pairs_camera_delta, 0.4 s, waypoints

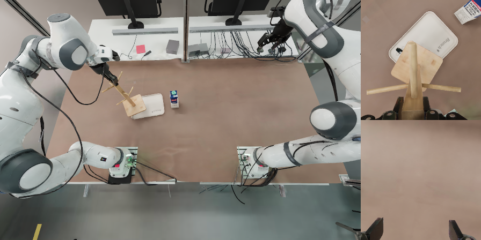R 498 -411 724, -3 27 96, 98 -16 8, 85. L -395 -222 737, 2 33 94, 84 51 -20, 26. Camera 1055, -2 -32 -95

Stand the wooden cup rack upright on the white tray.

L: position x=+114 y=-49 z=+8 rotation rx=+0.7 ry=+4.0 rz=+12.2 grip=-26
